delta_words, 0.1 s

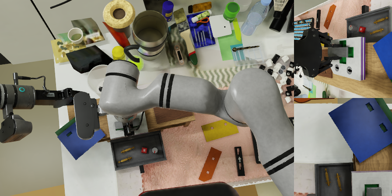R -51 847 168, -2 100 -1, -18 0 98, 20. L -175 831 231, 75 64 15, -63 77 -12, 27. Camera 989, 0 96 27, 100 0 0

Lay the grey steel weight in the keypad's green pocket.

R down 8 tipaway 0 close 20 L right 0 tipaway 0 open 2
